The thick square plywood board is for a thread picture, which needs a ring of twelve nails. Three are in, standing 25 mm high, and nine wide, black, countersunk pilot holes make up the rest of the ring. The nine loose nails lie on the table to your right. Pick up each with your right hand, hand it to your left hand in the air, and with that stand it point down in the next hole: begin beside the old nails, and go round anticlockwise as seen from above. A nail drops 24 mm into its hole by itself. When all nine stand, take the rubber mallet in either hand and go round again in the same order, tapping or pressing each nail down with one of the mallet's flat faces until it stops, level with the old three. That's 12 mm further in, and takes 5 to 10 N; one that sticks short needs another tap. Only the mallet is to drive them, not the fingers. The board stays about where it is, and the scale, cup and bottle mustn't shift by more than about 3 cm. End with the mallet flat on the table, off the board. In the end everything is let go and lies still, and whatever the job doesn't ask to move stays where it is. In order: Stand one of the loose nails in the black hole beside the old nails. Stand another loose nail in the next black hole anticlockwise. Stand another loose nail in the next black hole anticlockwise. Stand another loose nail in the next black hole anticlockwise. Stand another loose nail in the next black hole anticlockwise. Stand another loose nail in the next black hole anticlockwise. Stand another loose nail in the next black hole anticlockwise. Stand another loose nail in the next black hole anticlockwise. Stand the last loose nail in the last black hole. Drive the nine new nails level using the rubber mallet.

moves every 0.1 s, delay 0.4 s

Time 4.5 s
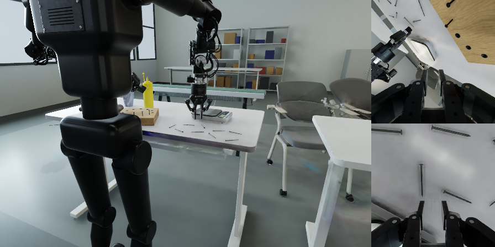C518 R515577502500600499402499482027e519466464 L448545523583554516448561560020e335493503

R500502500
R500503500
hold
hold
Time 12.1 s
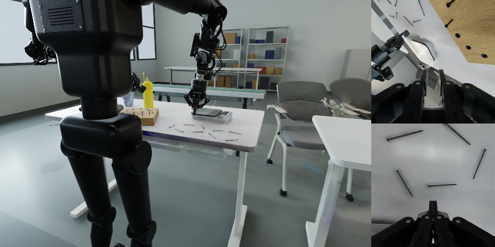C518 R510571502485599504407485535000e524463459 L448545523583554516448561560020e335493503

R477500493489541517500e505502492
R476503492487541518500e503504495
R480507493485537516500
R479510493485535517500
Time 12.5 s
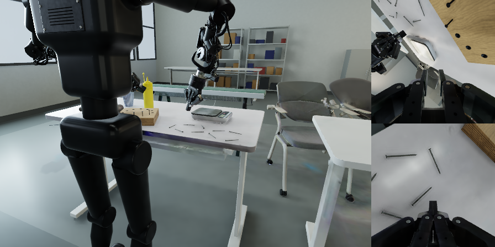C518 R501565502469594511452474584000e529462452 L448545523583554516448561560020e335493503

R485510495489526513500
R490508495492517509500
R496504498496508504500e498501502
R499502499e498497505
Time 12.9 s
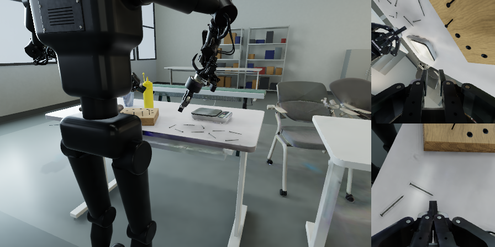C518 R491566500453587517513488598000e530465449 L448545523583554516448561560020e335493503

hold
R500499502
hold
hold
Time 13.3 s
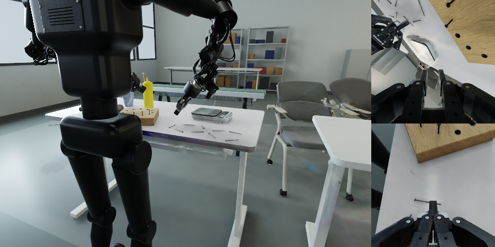C518 R488569498447583519534500594000e530469448 L448545523583554516448561560020e335493503

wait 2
R504500500502495497526
R508500500505490494526
R516498502509479490519
R521498501512471486500
R527497503514466484500
R526496502513464484500e493480515
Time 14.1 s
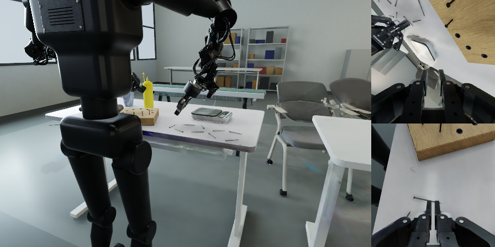C518 R488569498448584518531498595007e530468448 L448545523583554516448561560020e335493503

R528496504511463484500e492481516
R528496504510462484500
R526497504509462485500
R524498502507461485500
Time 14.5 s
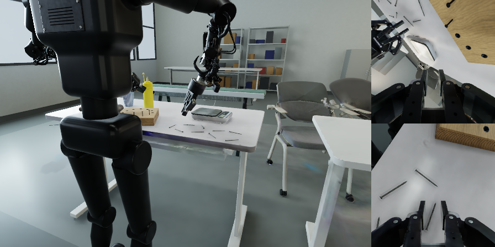C518 R498569498460591514483478596025e529463452 L448545523583554516448561560020e335493503

R521500503505461486500
R519502502503460487500
R516506502501460488500
R513509502500461488500
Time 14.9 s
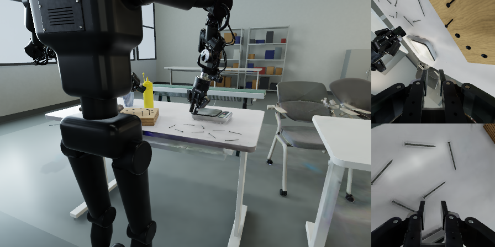C518 R510568499476597508430477567026e526457457 L448545523583554516448561560020e335493503

R509514501499468491500
R505516501499475494500
R502515499499486496500
R499512499500495498500
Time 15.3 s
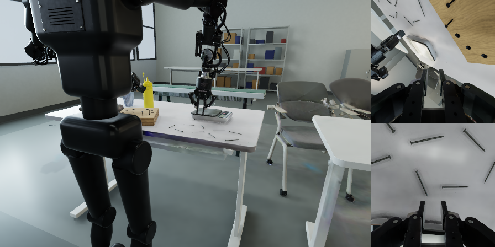C518 R518570499492600502401492514026e522456462 L448545523583554516448561560020e335493503

R500507499
R501503499
hold
hold
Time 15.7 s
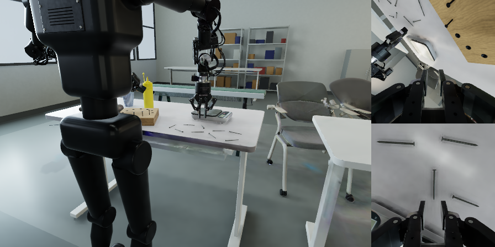C518 R520575499500600500401500485026e518460466 L448545523583554516448561560020e335493503

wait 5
R500503500
R500506500
R499508499
R499509499
R500509499
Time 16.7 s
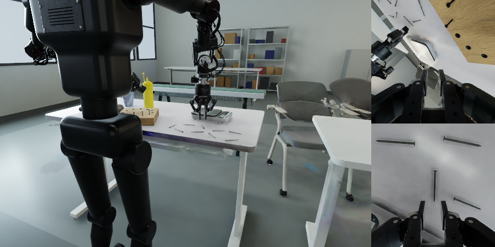C518 R520577499501600500401501484026e517461466 L448545523583554516448561560020e335493503

R500508499
R500505499
R500505500
R500506500
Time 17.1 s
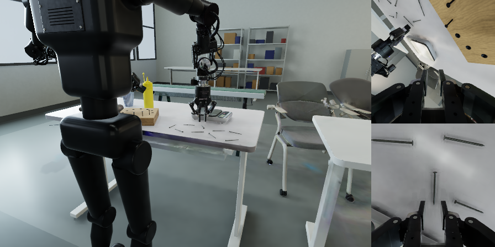C518 R520580499501600500401501484026e516464466 L448545523583554516448561560020e335493503

R499505500
R499504499
R500504500
R500504500
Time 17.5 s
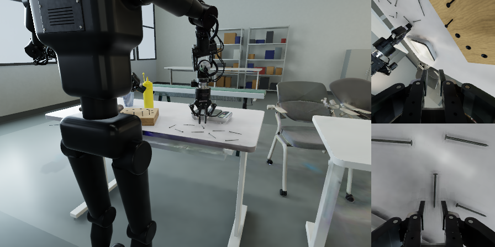C518 R520582499501600500401501484026e516466466 L448545523583554516448561560020e335493503

R500503500
hold
hold
hold
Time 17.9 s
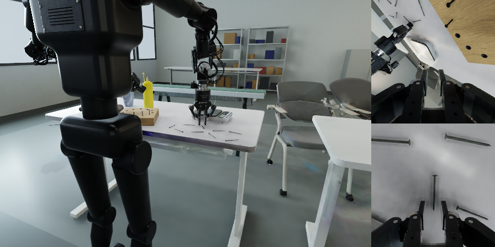C518 R520584499501600500401501484026e515468466 L448545523583554516448561560020e335493503

hold
R500500500499500501475
R500500500499500501475
R501500499500500500486
hold
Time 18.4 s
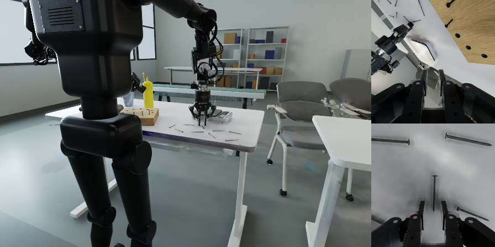C518 R520584499501600500401501484026e515469466 L448545523583554516448561560020e335493503

hold
hold
hold
hold
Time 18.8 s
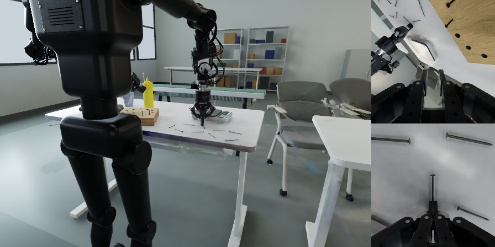C518 R520584499500600500401500483001e514469466 L448545523583554516448561560020e335493503

hold
R500499500
R499492500500502501500
R498485501500505501500
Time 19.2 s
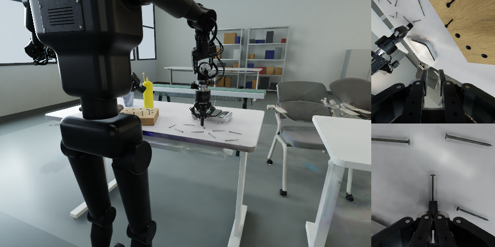C518 R520584499500600500401500483001e515468466 L448545523583554516448561560020e335493503

R493474504501516504500
R487468504501526508500
R482470504499534511500
R478474504498539513500
R474480504496540513500
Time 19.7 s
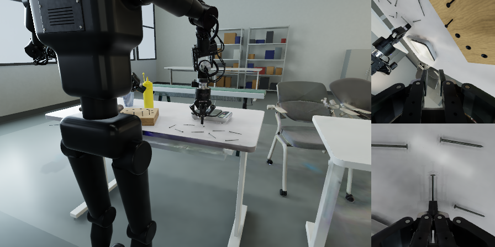C518 R519581498498600499400498491001e517465465 L448545523583554516448561560020e335493503

R471484504494540513500
R466489504492540514500
R465492503490539515500
R463498501487538515500
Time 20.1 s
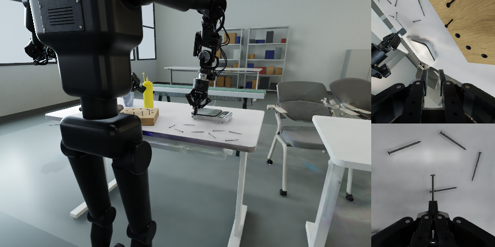C518 R510570499481598502411482543001e523459461 L448545523583554516448561560020e335493503

R462502501486538515500
R463507501485535515500
R464510500484532515500
R474510500487524511500e492514506
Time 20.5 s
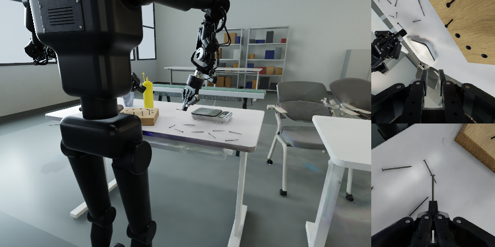C518 R496565501463593506456477587001e525459458 L448545523583554516448561560020e335493503

R482508499491515507500e492507507
R493504501496506502500
R497501500
hold
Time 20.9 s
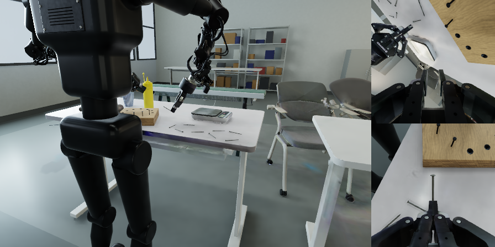C518 R482568502447584510508493599001e524466458 L448545523583554516448561560020e335493503

hold
R492497503501506501500
R485494507503513503500
R471488513506525509500
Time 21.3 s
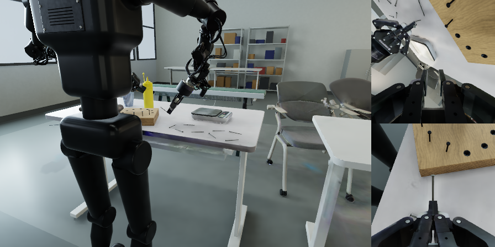C518 R479569503445583510517499598001e523467459 L448545523583554516448561560020e335493503

R462485517508535512500
R458482515507535515500
R457479517507531516500
R465478517504520511500
R468476515502510508500
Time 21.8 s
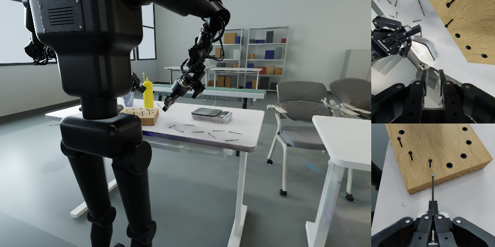C518 R471566508445577532545494589001e525468455 L448545523583554516448561560020e335493503

R480478515502504503500
R486482510
R493487508
R495491506
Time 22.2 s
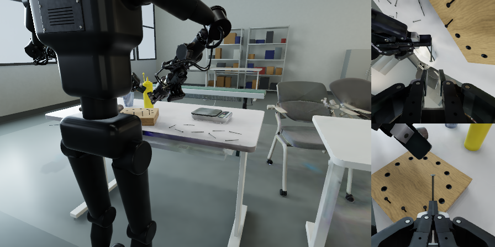C518 R457558515450564558575499566001e526475451 L448545523583554516448561560020e335493503

R497496503
R497497501
R498498501
R498498501
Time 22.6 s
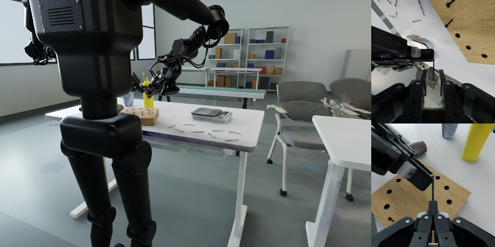C518 R452552519451563560577499564001e525474453 L448545523583554516448561560020e335493503

R499498501
R499498501
hold
hold
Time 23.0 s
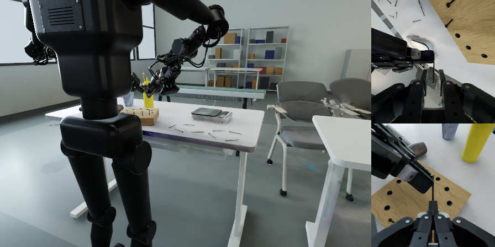C518 R452551519451563560577499564001e525474453 L448545523583554516448561560020e335493503

hold
hold
L500500500500500500480
L500500500500500500480
L500500500500500500491
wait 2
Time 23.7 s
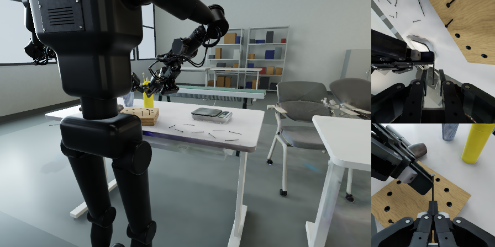C518 R452551520450563560577499564001e525474453 L448545523583554516448561560015e335493503

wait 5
R500500500500500500526
R500500500500500500526
R500500500500500500519
hold
hold
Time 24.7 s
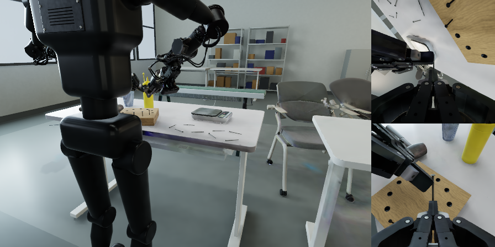C518 R452551520450563560577499564004e525474453 L448545523583554517448561560001e335493503

hold
hold
R503498497
R505496494 L501500500501501500500
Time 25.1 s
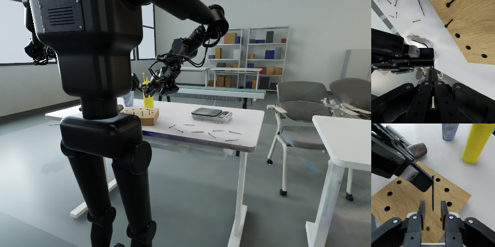C518 R452551520450563560577499564026e525473453 L448545523583554517448561560001e335493504

R521494485499498496500 L503500500508506502500
R534494476499495492500 L504501500513510503500
R548498470499493488500 L507503500519515504500
R555502467498492485500 L509506500523518505500
R559505466498492485500 L510510500525520505500
R559505466498491485500 L509514499525520505500
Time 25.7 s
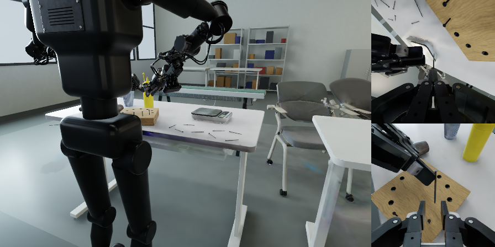C518 R456549515450564558575498567026e528469450 L448545523583554516451556567001e336493505

R559507465497491486500 L507520500523518504500
R558507465497491486500e509480467 L507524500520516503500
R559509466497491486500e507484469 L504526500512510503500
R560510465496491487500 L503525500506506501500
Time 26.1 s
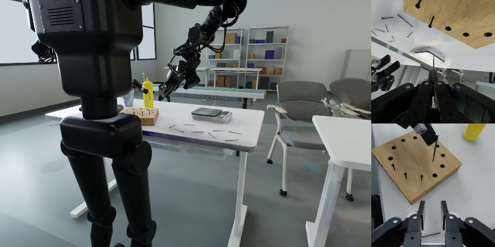C518 R476550501457575550563486576026e536457440 L452548522583555512470526592001e340491509

R559511465496490487500 L502518499503503500500
R559512465496489487500 L500512499
R557513465495488487500 L501505499
R557514465495488487500 L500502499
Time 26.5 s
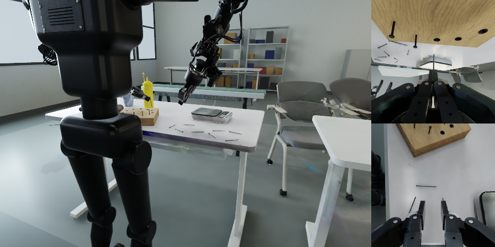C518 R498553486465585540546479586026e539449428 L453558522582556510487502599001e345492512

R556516465494486487500
R556518463492484486500
R553521463490481486500
R549524465488479485500e500514511
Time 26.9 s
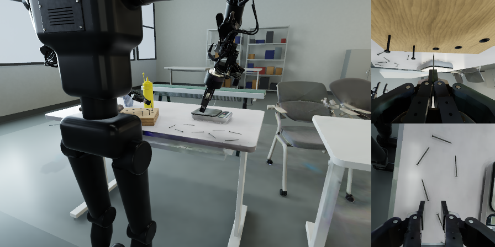C518 R520558472475592529525478594026e539446422 L454562522582556509489500599001e347494511

R538527473489480487500
R526529480490483490500
R513522488493490495500
R504515493497496498500
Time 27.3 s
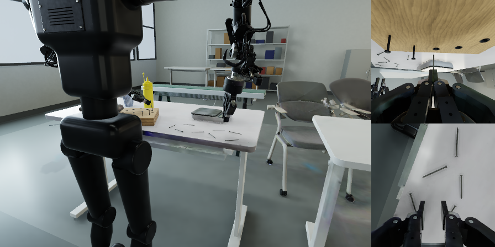C518 R543566457489599513495487599026e539448424 L454562522582556509489500599001e347494511

R501507496
R501503496
R502501497
R502501498
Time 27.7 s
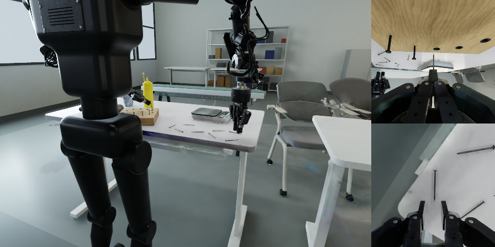C518 R552575451500600501475499597026e539454430 L454562522582556509489500599001e347494511

R501500498
R501500497
R500500498
hold
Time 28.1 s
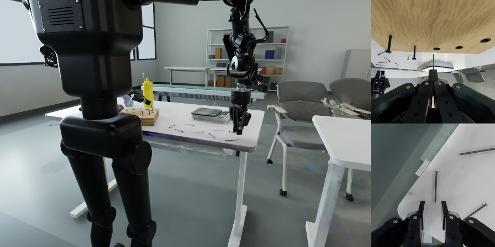C518 R552576451500600500475500597026e539455430 L454562522583556509489500599001e347494511

hold
R500503500 L500501500
R501506500 L500502500
R500506501 L500503501
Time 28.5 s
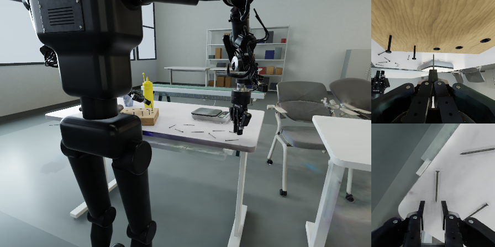C518 R552576450500600500474500597026e539456430 L454562522583556509489500599001e347494511

R499506502 L500503501
R499507503 L500503500
R499506503 L500502499
R498506502 L500502499
R499507503 L500503500
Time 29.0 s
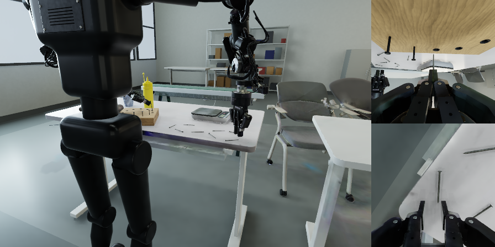C518 R552578450501600500475501597026e539457431 L454562522583556509489500599001e347494511

R499506503 L500503500
R499506503 L500502499
R498507503 L501502499
R498506502 L501502500
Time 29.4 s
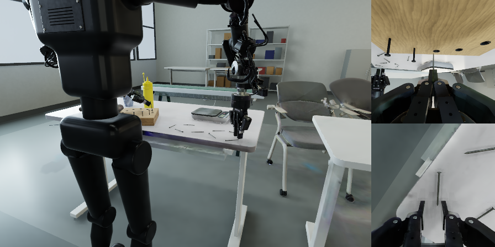C518 R552580450501600500475501597026e538459432 L454563522583556509489500599001e347495511

R498503502 L500503500
R499501502 L500503500
R499500503 L499502500
R499500503 L499502500
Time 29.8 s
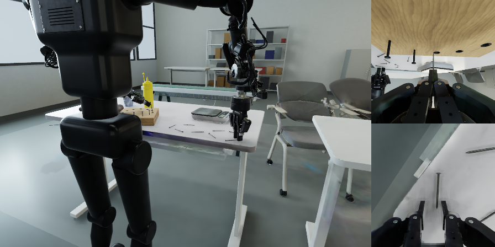C518 R552583451501600500475501597026e538461433 L454564522583556509489500599001e348495510

L499502500
L499502500
R500500500 L500500500
hold
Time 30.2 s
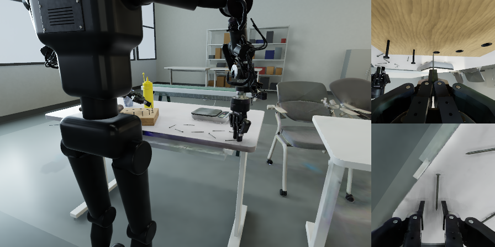C518 R552584451500600500475500597026e537462433 L454564522583555509489500599001e348495510

hold
hold
hold
L498500500
L497500500
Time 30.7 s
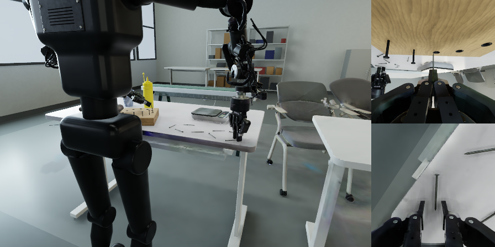C518 R552584451500600500475500597026e537462433 L454564522583555509489500599001e348495510

L498501500
L499502500
L499503500
L499504500
L499504500
